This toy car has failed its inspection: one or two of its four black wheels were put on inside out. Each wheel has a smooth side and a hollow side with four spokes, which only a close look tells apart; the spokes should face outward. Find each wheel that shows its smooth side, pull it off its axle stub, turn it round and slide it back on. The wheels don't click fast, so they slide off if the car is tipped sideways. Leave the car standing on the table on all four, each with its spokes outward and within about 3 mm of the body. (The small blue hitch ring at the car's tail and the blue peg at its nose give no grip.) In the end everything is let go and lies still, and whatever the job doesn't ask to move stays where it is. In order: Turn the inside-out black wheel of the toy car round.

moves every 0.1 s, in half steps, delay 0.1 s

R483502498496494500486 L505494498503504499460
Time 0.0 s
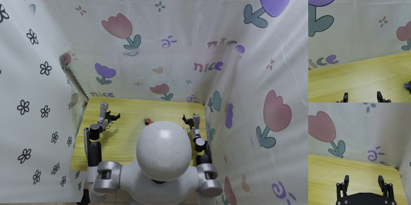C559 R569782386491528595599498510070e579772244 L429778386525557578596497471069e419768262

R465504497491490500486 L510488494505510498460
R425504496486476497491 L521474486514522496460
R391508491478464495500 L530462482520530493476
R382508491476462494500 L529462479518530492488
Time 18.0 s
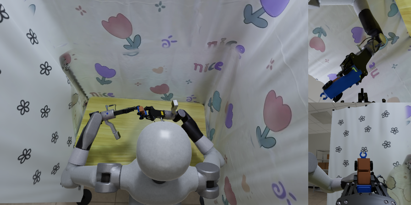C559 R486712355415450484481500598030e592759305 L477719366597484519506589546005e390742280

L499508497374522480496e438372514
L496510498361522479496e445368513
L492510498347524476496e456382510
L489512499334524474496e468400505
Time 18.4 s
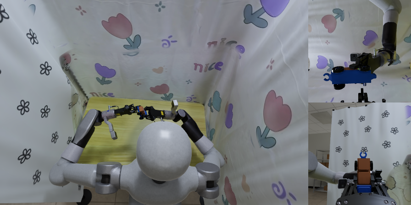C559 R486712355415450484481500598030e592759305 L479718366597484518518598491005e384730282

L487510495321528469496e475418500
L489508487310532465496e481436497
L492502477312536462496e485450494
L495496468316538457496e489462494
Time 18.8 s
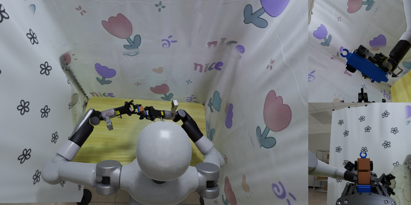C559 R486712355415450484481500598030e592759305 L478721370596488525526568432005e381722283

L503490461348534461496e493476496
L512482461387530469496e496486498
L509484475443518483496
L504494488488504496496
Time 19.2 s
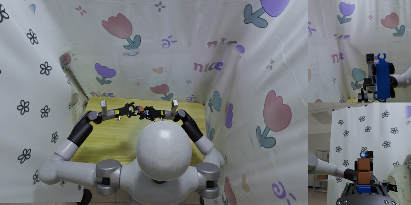C559 R486712355415450484481500598030e592759305 L479719365597486518519501402005e380718282

L501500489
L500502491
L500502491
L501502489
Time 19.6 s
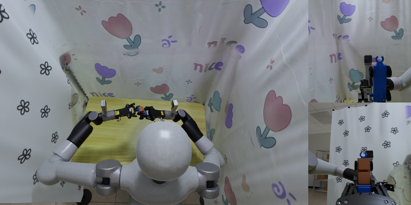C559 R486712355415450484481500598030e592759305 L479719363597486518519501402005e380717282

L501502494
hold
hold
hold
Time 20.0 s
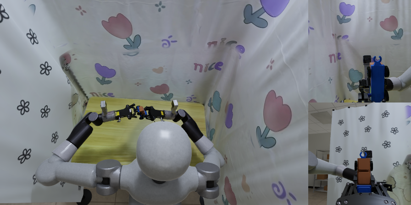C559 R486712355415450484481500598030e592759305 L479719362597486518519501402005e380716281

L501504498
L500508496
L502506492
L503504490
L501502494
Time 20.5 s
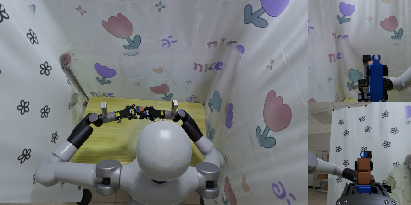C559 R486712355415450484481500598030e592759305 L480720361597486519519500402005e379716280

hold
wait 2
L499502497
L499500493
L501500494
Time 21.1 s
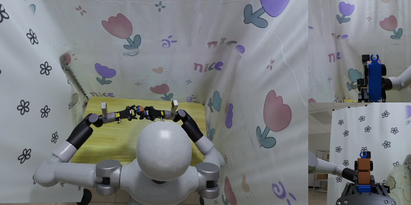C559 R486712355415450484481500598030e592759305 L480720360597486519519500402005e379715280

L500500496
L501500494
L502500492
L502500492
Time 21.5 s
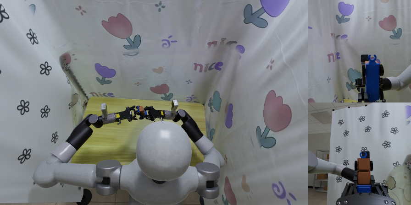C559 R486712355415450484481500598030e592759305 L480720359597486519519501402005e379714279

L500500491
L501500494
hold
hold
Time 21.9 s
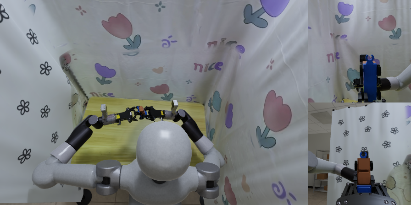C559 R486712355415450484481500598030e592759305 L480720358597486519519500402005e379713278

hold
L500500500500500500514
L500500500500500500512
L500500500500500500509
hold
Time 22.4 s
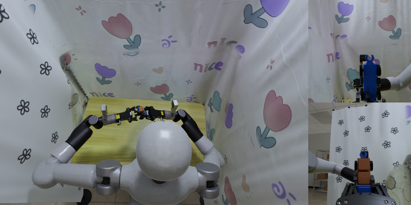C559 R486712355415450484481500598030e592759305 L480720358597486519519500402015e379713278

hold
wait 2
L489502499
L481504497
L461504492
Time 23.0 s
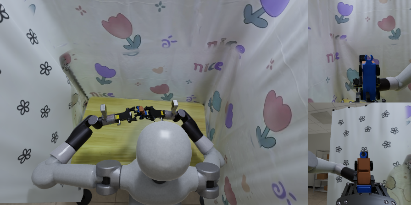C559 R486712355415450484481500598030e592759305 L479720357597486518519501402015e378711277

L443500487
L445484479
L454470471
L473474474
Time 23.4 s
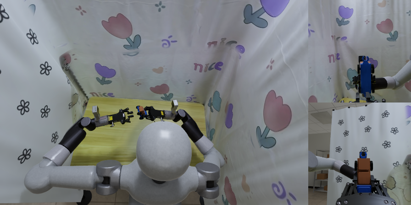C559 R486712355415450484481500598030e592759305 L468716353597485518519500402015e377703272

L485484485
L493492492
L496498498
hold
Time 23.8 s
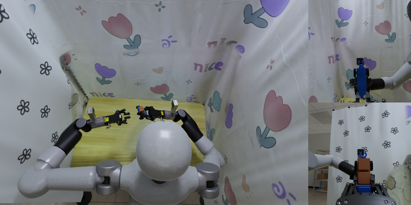C559 R486712355415450484481500598030e592759305 L466714351597486519519500402015e377697269

hold
R496514507500500496490
R494526515501498489490
R489556537504498480490
R484580555507500470490
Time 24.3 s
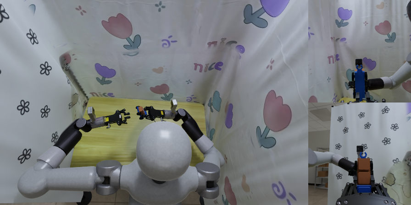C559 R485719358412457482480500598030e591757308 L466714351597486519519500402015e377697269

R484590559506502464490
R487588557507502465490
R493586551508502464490
R495584547507502463490
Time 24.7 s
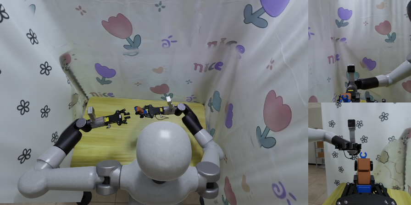C559 R482738369403482482481500598030e590751315 L466714351597486519519500402015e377697269

R500578541507504463490
R503576536507506463490
R511572531507506463490
R514572528507508463490
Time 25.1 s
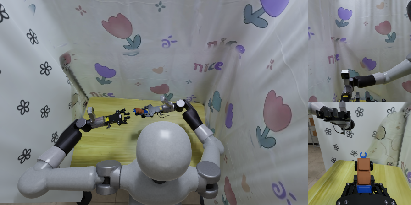C559 R482755376402510485484500599030e590746319 L466714351597486519519500402015e377697269

R517568523507508463490
R519564515504508463490e522470510
R523560512504510463490e524472506
R527560510505510462490
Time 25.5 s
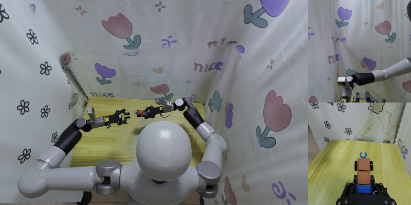C559 R486769380407537492492501600030e593741321 L466714351597486519519500402015e377697269

R527556505504510463490
R527552501503510465490
R530554500501510464490
R530556498501510464490
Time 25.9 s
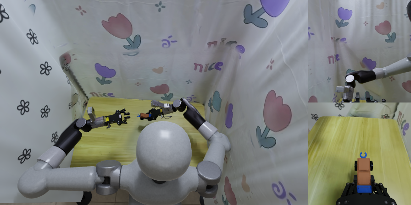C559 R491782381420560499500501600030e596738321 L466714351597486519519500402015e377697269

R530564500501510464490
R530572500499510463490
R517576498498506474490
R506574497500502487490
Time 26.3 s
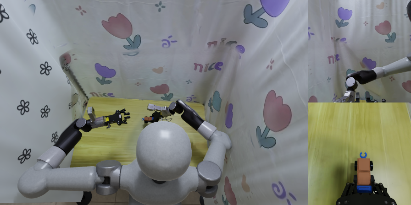C559 R497796381436577504506500600030e596737322 L466714351597486519519500402015e377697269

R505560498499502493490
R502542496
R500526500e492518493
R501526498e493518492
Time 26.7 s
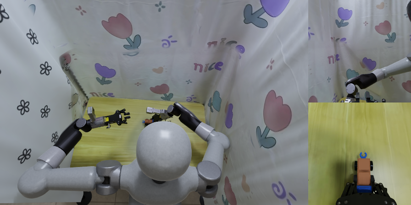C559 R498805381439579505507500600030e593739322 L466714351597486519519500402015e377697269

R498514499
R500504500
hold
hold
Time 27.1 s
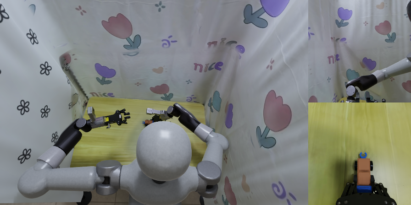C559 R497807380439579504507500600030e592741322 L466714351597486519519500402015e377697269

R502500501500500500526
R502500501500500500526
R502500501500500500520
R502502501500500500505
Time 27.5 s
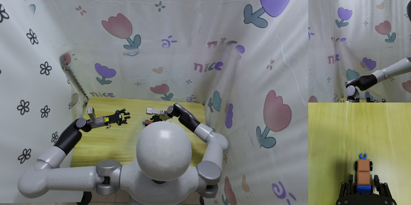C559 R497807380439579504507500600054e592741322 L466714351597486519519500402015e377697269

hold
hold
hold
R503494499
R504486500
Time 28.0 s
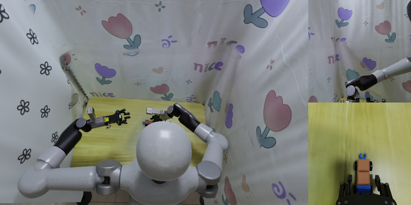C559 R497807380439579504507500600055e593741322 L466714351597486519519500402015e377697269

R509464500
R512446502
R514430503
R517422502
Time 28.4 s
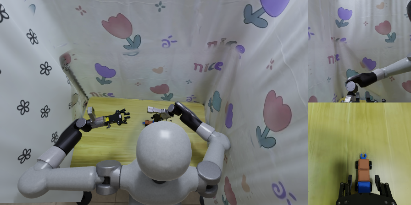C559 R499798380439579503507501600055e596738322 L466714351597486519519500402015e377697269

R514434503
R512450504
R505474503
R503490504
